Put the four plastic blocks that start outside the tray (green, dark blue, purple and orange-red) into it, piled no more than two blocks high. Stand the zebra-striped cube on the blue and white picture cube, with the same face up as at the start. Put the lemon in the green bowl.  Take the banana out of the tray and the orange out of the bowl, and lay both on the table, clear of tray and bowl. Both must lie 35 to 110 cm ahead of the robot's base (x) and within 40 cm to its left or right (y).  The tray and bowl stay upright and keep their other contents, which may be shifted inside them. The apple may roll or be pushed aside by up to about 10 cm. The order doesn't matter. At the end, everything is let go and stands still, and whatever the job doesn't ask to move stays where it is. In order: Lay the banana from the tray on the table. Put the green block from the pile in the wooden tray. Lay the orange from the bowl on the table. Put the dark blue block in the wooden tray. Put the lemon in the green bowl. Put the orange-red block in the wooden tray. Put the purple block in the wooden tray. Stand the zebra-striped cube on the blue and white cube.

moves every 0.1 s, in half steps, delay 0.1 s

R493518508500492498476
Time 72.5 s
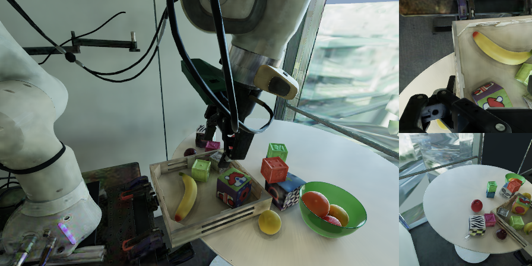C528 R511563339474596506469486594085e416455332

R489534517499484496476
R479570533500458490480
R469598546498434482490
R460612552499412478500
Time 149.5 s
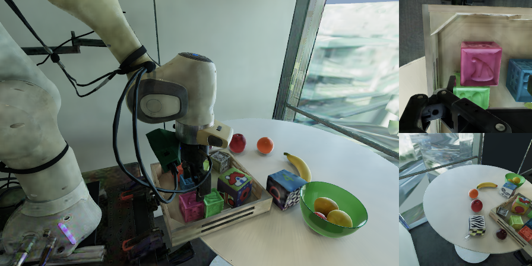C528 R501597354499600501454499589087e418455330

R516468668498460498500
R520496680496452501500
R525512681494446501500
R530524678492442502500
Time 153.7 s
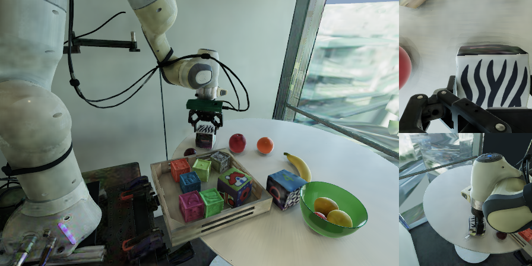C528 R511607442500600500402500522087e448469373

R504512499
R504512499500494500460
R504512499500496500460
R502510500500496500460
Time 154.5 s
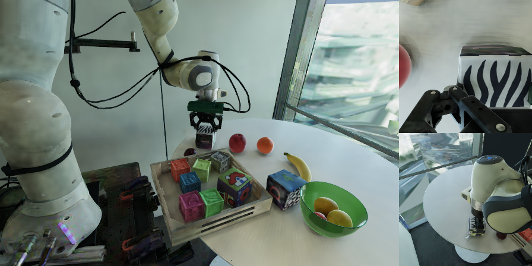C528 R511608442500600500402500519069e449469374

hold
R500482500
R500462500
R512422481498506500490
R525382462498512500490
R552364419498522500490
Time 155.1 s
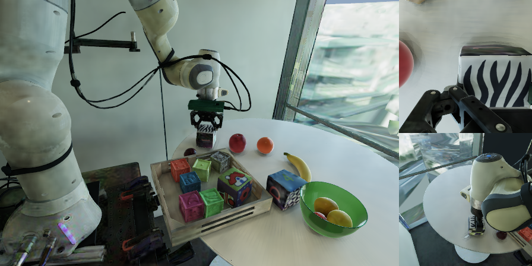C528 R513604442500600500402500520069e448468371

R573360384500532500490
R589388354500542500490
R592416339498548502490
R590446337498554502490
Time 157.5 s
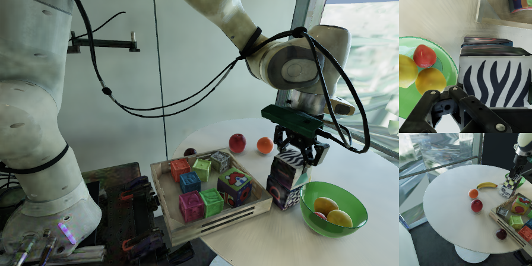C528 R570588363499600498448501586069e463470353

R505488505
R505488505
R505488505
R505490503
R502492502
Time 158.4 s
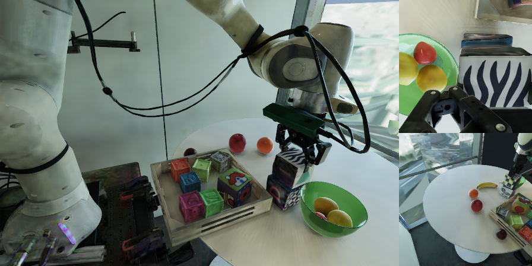C528 R572587363500600500450500587069e463470353

R497498503
R497498503
R496498501
R496498501
R496498499
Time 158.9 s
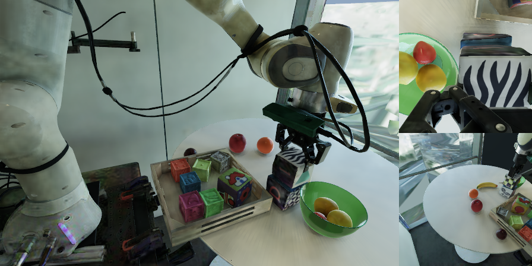C528 R572587363500600500450500586069e463470353

R496498499
R496498499500500500519
R496498501500500500519
R496498501500500500519
R496498501500500500512
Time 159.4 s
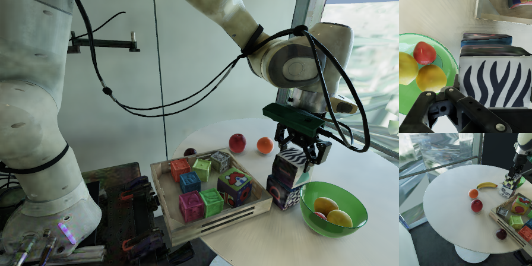C528 R572587363500600500450500586084e463470353

R496486499
R496476499
R498450498
R498428498
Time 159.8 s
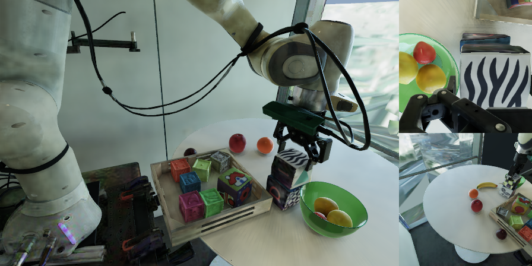C528 R571584363500600500450500586087e462469353

R500414498
R501408496
R501422494
R503438493
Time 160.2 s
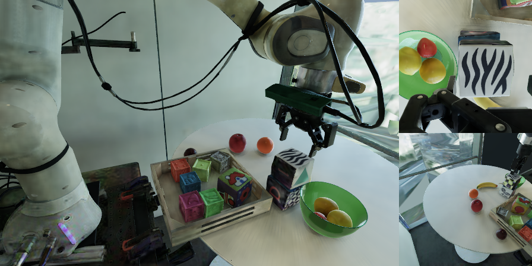C528 R571570364500600503449498586087e458466351

R503466493
R505488493494502499500
R505500493494502499500
R507506492494502499500
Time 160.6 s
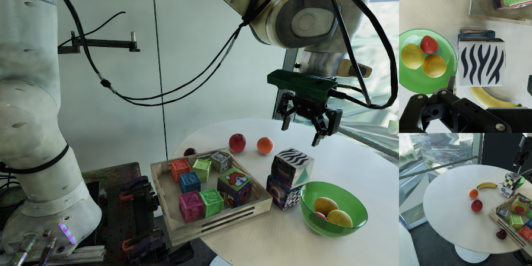C528 R570566364500600503449498586087e456465350

R507506492494502499500
R507506492494502499500
R505506495494502501500
R505506497
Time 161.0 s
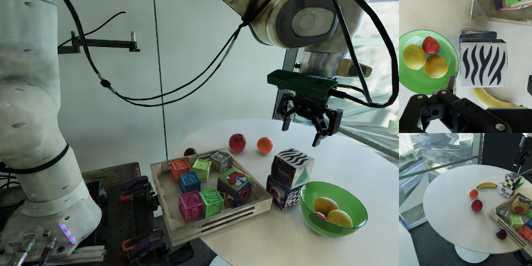C528 R570567363500600501449499586087e456465350

R506506499
R506504501
R506502501
R504500501
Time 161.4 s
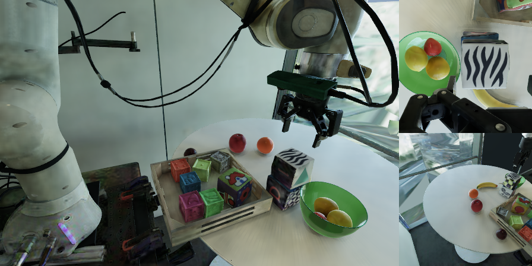C528 R571567363500600500449500586087e457465350

hold
hold
hold
hold
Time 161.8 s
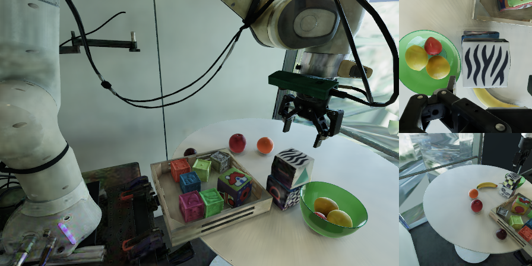C528 R571567363500600500449500586087e457465351

hold
hold
hold
hold
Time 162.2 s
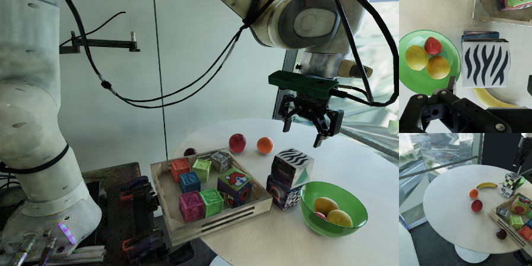C528 R571567363500600500449500586087e457465351

hold
hold
hold
hold
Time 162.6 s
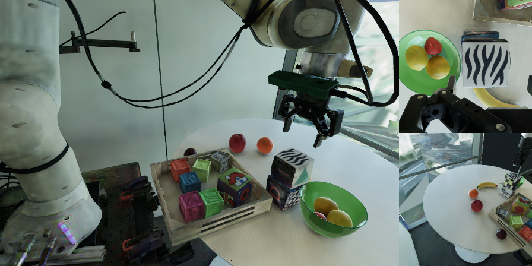C528 R571567363500600500449500586087e457465350

hold
hold
hold
hold
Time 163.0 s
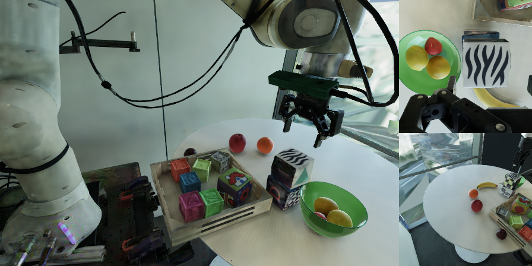C528 R571567363500600500449500586087e457465350

done
